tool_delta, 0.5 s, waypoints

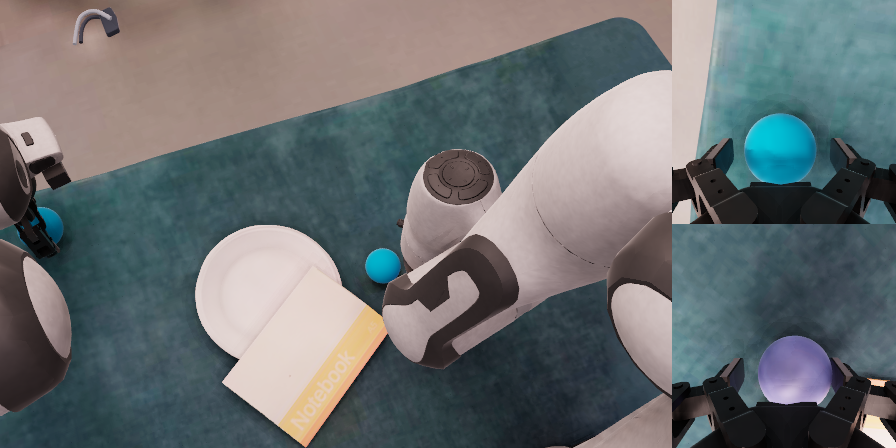R 122 956 348, 1 100 0, -47 0 -88, 74. L -426 949 442, 1 100 -1, 52 -1 -85, 85. Camera 988, 0 90 43, 100 0 0

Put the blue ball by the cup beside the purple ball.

R500500500 L500499506500500500456
